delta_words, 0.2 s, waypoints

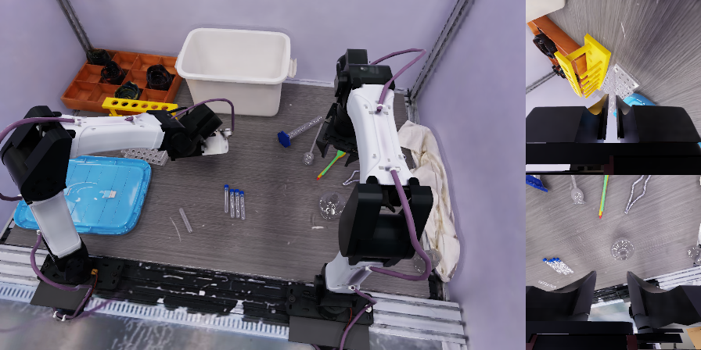R 173 623 446, 12 96 24, 89 0 -45, 51. L -249 734 566, -19 76 62, 10 64 -76, 11. Camera 828, 0 85 53, 100 0 0

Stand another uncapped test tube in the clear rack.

R right 0 close 1 L left 3 up 23 away 19 tipnear 4 cw 9 tipleft 8 close 11
